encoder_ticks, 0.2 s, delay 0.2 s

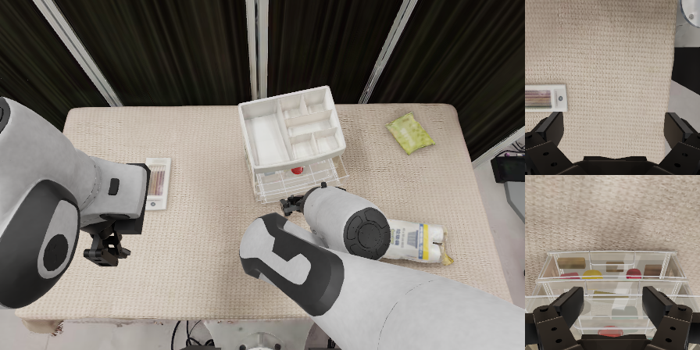R joints 75 2 -41 -156 59 189 94, 449 -78 139, 47 13 -87, -27 96 0, 54. L joints 0 -41 1 -154 -1 113 44, 332 249 302, 0 -2 -100, -100 -2 0, 85. Camera 196 15 854, 39 1 -92, 2 -100 0
2907,2067,1583,275,2725,4202,3113,54,2045,1586,2058,301,2040,3334,2554,85

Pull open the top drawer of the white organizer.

2437,1955,2094,169,2833,4196,3038,54,2045,1586,2058,301,2040,3334,2554,85
